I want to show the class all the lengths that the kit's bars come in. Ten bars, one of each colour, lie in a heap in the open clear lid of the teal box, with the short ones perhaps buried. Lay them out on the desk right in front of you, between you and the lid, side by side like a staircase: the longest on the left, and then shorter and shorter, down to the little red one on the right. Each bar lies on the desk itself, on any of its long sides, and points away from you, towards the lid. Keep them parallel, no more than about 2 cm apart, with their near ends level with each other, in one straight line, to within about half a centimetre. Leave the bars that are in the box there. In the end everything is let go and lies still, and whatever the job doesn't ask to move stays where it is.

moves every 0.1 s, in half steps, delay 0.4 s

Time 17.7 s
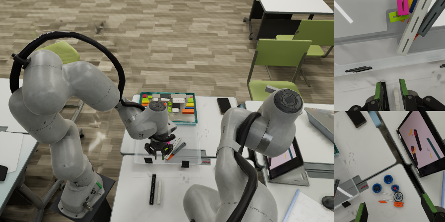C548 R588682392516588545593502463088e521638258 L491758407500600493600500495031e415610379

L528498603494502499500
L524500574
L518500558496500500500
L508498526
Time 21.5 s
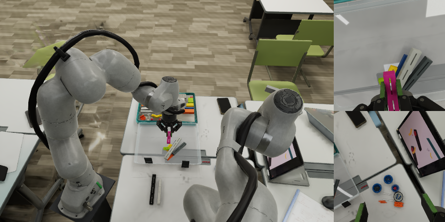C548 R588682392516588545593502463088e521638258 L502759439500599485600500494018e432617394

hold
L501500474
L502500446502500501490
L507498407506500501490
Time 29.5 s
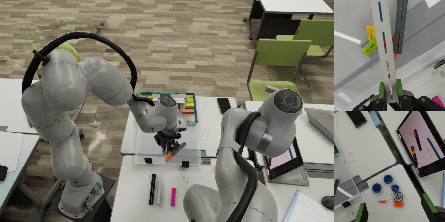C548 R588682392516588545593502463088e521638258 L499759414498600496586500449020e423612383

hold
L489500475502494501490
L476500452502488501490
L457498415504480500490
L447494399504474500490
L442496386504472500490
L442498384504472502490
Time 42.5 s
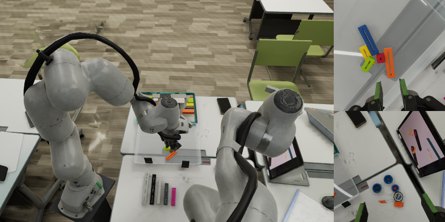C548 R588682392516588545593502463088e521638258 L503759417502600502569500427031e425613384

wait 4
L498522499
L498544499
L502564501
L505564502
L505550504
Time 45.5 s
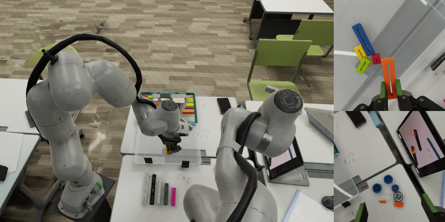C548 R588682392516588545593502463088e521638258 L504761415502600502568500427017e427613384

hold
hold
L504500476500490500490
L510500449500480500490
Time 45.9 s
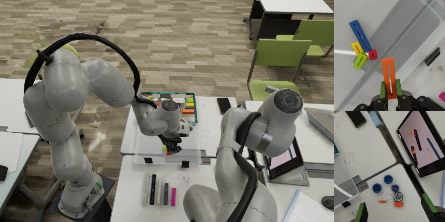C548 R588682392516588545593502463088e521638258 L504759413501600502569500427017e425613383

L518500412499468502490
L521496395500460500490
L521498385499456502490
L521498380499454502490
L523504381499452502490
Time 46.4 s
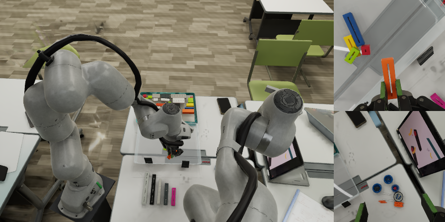C548 R588682392516588545593502463088e521638258 L506759406501600501576500435017e425613381

L527508381500452500490
L522520392499456502490
L522526402499460502490
L516544435500476500490
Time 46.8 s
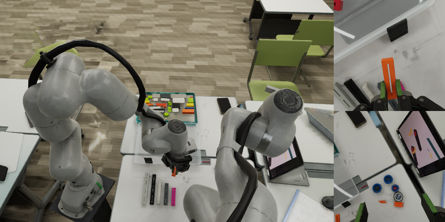C548 R588682392516588545593502463088e521638258 L510759382501600500593500463017e427613377

L513558457503492499490
L506560487
L504552500
L503534503
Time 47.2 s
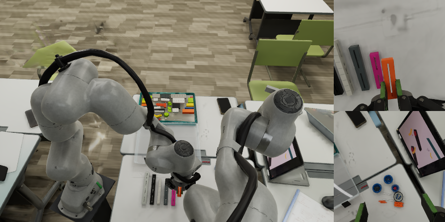C548 R588682392516588545593502463088e521638258 L514763361500600499600500493017e434615374

L502524501
L503510499
hold
hold
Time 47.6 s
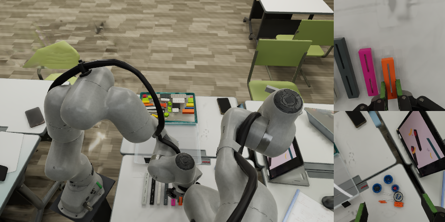C548 R588682392516588545593502463088e521638258 L515775357500600500600500495017e444620373

hold
hold
L500500500500500500514
hold
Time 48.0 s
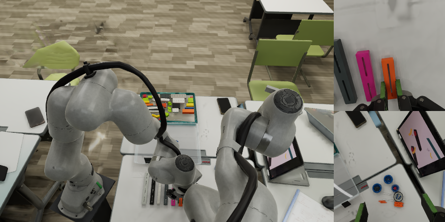C548 R588682392516588545593502463088e521638258 L515777357500600500600500495017e446622373

L500496500
L500494500500500500496
L500480500500500500490
L497470501500500500492
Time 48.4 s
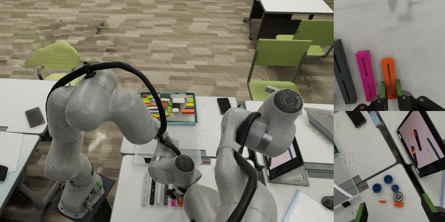C548 R588682392516588545593502463088e521638258 L515777357500600500600500495021e446621373

L496448505
L494436508
L494432548499508502500
L490438585499516502500
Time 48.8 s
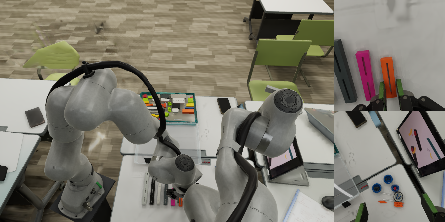C548 R588682392516588545593502463088e521638258 L516775357500600501600500495020e444620373

L490462620499520502510
L488478624500522500510
L490492620500522500508
L491494623498522499500
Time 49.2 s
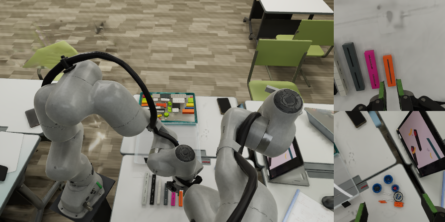C548 R588682392516588545593502463088e521638258 L516763363500600501600500491020e434616374

L492496626498522499500
L493498624500522500500
L495500623500522500500
L494502625500522500500
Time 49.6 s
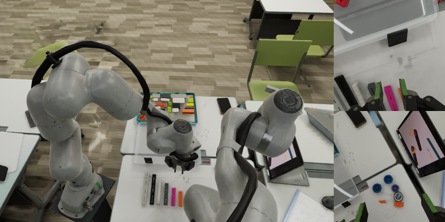C548 R588682392516588545593502463088e521638258 L514758390500600502597500475031e429614379

L494500616500520500500
L494500600500518500500
L499500570500512500500
L498500554498510499500
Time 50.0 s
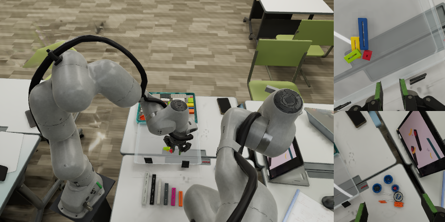C548 R588682392516588545593502463088e521638258 L512758416501600502592500460031e430614385

L498500523
L500498504
L502498495
L502498495
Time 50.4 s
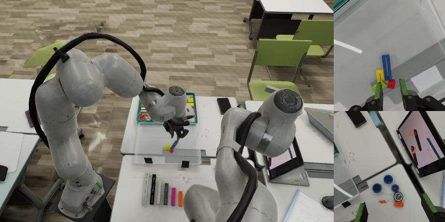C548 R588682392516588545593502463088e521638258 L511758436501600503587501450031e432616391

hold
hold
hold
hold
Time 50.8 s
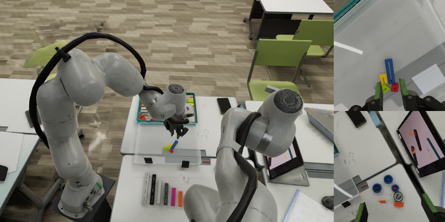C548 R588682392516588545593502463088e521638258 L511758438501600502586500449031e433617392

L500522500
L500544500
L502564501
L504564502
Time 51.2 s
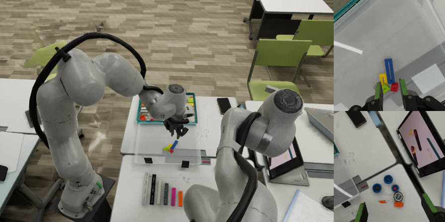C548 R588682392516588545593502463088e521638258 L511758437501600502586500449031e433617392

L504550502
L503542503
L503530503
L503524503
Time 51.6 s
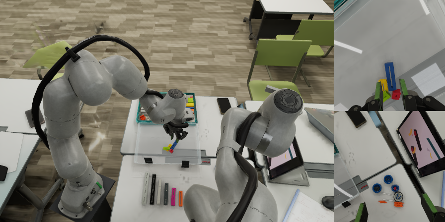C548 R588682392516588545593502463088e521638258 L510767437501600502586500449031e438620395

L504510502
L502504501
L502500501502498501470
L499502502502498501470
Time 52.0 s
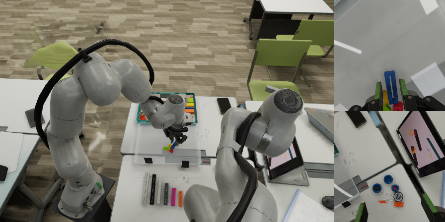C548 R588682392516588545593502463088e521638258 L511775437501600501586500449031e443623398

L499502502502500501472
L499500502500500500483
L500488500500500500485
L500478500500500500485
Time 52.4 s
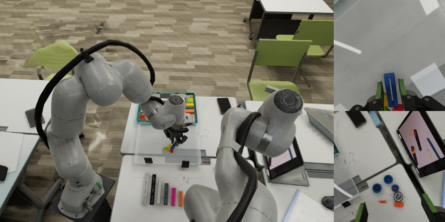C548 R588682392516588545593502463088e521638258 L511775437501600502586500449023e444624398

L499448497500500500485
L498430495
L500426480
L503438469
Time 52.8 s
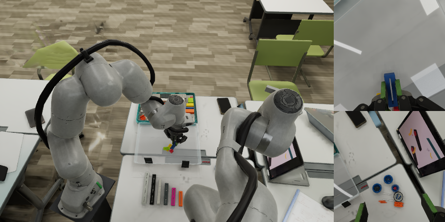C548 R588682392516588545593502463088e521638258 L511774438501600502586500449016e442623397

L503472475
L500492491
L497504503
hold
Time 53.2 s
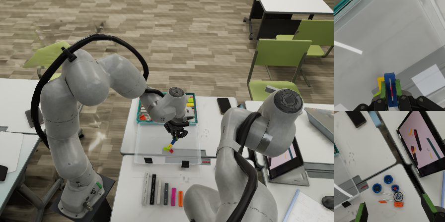C548 R588682392516588545593502463088e521638258 L511761436501600502586500449016e435618393

hold
hold
L505502474500496500490
L510502448500490500490
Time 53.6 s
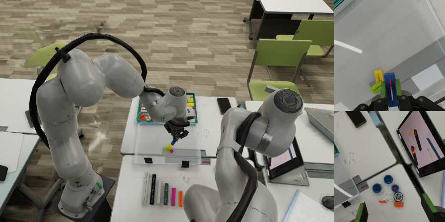C548 R588682392516588545593502463088e521638258 L511759434501600502586500449016e433617391

L517500409500482500490
L518496392500478500490
L517496380500478500490
L518498377500476500490
L520500377500476500490
L520500377499476502490
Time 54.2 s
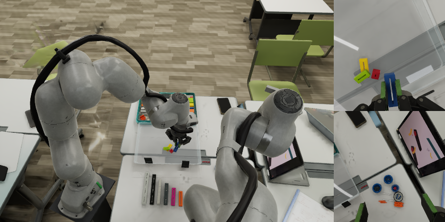C548 R588682392516588545593502463088e521638258 L514759421501600501591500458016e433616387

L520504377499476502490
L521508380499476502490
L522518387500478500490
L520524397500478500490
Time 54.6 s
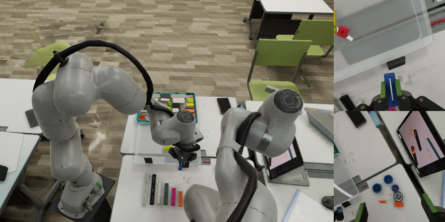C548 R588682392516588545593502463088e521638258 L519759395501600501596500474016e433615381

L516542430500486500490
L512558455
L508562486
L505556498
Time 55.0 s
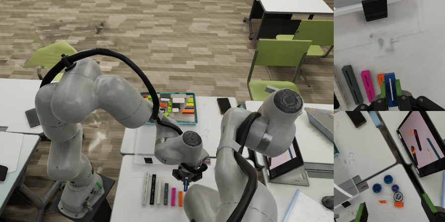C548 R588682392516588545593502463088e521638258 L522761370500600500600500490016e437617376

L503536503
L501526503
L502512501
hold
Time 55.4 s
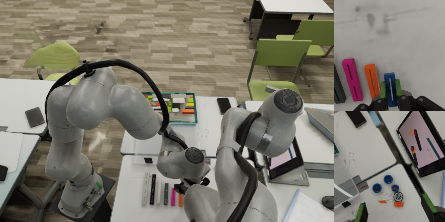C548 R588682392516588545593502463088e521638258 L524772361500600499600500494016e446622375

hold
hold
hold
hold
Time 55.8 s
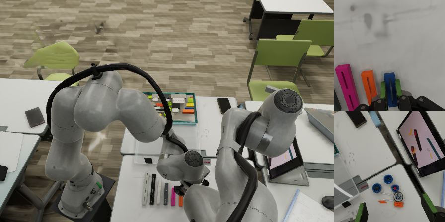C548 R588682392516588545593502463088e521638258 L524777361500600499600500494016e450624375

L500502500500498500514
hold
L500498500
L503492499500500500496
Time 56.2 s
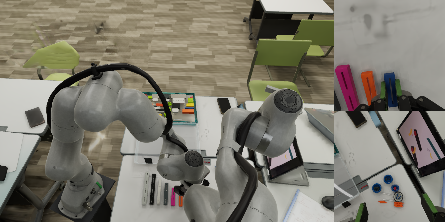C548 R588682392516588545593502463088e521638258 L524777361500600500600500494016e450624375

L500478500500500500490
L498466499500500500492
L496444498
L494432499
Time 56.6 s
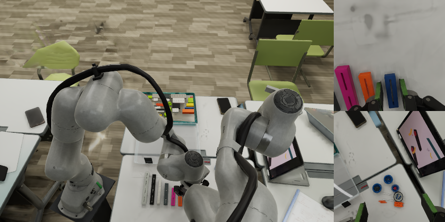C548 R588682392516588545593502463088e521638258 L524777361500600500600500495029e450624375

L482424531499526502500
L470424561500550500500
L457450595500558500511
L451474603500562500510
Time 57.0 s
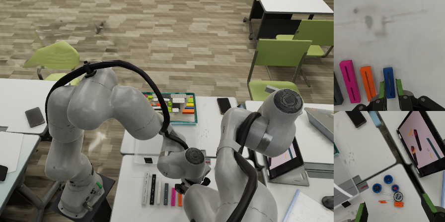C548 R588682392516588545593502463088e521638258 L525770361500600500600500495020e445621375

L450496602499562502509
L456496607498562499500
L453496608499562497500
L452496606499562497500
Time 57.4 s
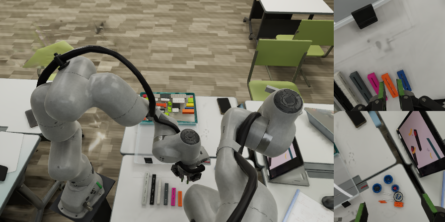C548 R588682392516588545593502463088e521638258 L519757376500600501592500460026e431614377

L452498606499562497500
L455496605498562499500
L458496597498558499500
L462496590500552500500
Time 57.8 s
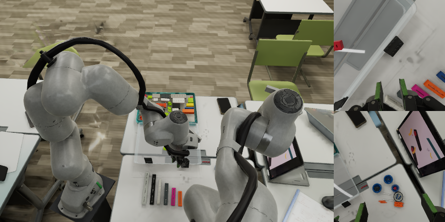C548 R588682392516588545593502463088e521638258 L510757398501600501564500423030e426613380

L472496566501540498500
L479498552498530499500
L490500522498516499500
L498500505
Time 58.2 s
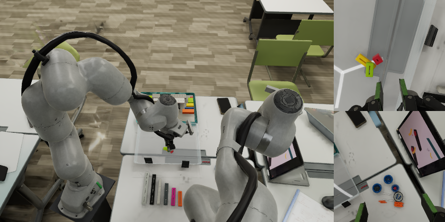C548 R588682392516588545593502463088e521638258 L501757420501600501524500403030e423612384

L502498495
L500498496
hold
hold
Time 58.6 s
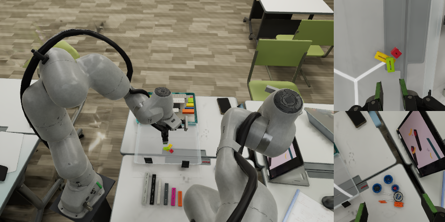C548 R588682392516588545593502463088e521638258 L497757429502600500506500400030e422612386

hold
hold
hold
hold
L500522500
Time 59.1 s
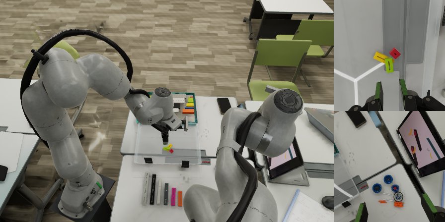C548 R588682392516588545593502463088e521638258 L497757429502600500506500400030e422612386

L500544500
L502564501
L505564502
L505550502
L505540502
L504530502
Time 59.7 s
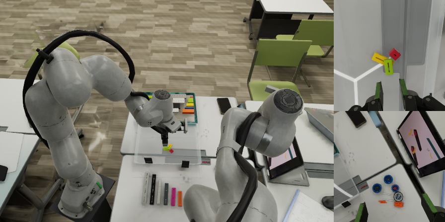C548 R588682392516588545593502463088e521638258 L497762428502600500506500400030e426614388

L504522502
L502512501
L502504501
L502502501500500500470
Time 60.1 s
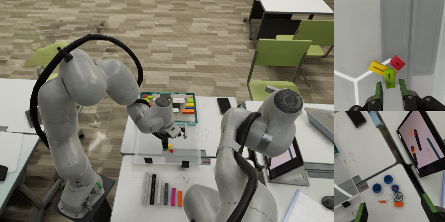C548 R588682392516588545593502463088e521638258 L497772428502600500506500400030e434617392

L502502501500500500470
L502502501500500500473
L502502501500500500483
L502490501500500500485
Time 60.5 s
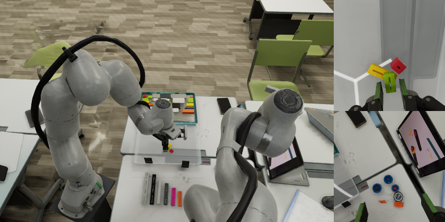C548 R588682392516588545593502463088e521638258 L497774428502600500506500400029e436618393

L500478500500500500485
L500452496500500500485
L499434493
L503432484
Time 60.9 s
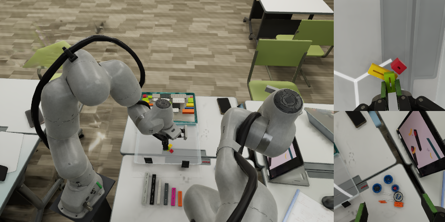C548 R588682392516588545593502463088e521638258 L498774429502600500506500400015e435618393

L509442475
L506470481
L501490494
L496502505
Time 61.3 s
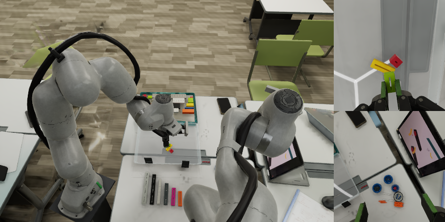C548 R588682392516588545593502463088e521638258 L498764428503600500506500400015e429615389

hold
hold
hold
L513500475500484500490
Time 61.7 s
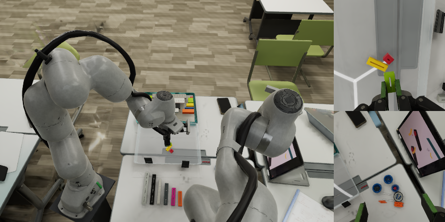C548 R588682392516588545593502463088e521638258 L500759425503600500507499400015e424613386

L529500450500468500490
L552500409499452502490
L562500392499440502490
L569502382501436503490
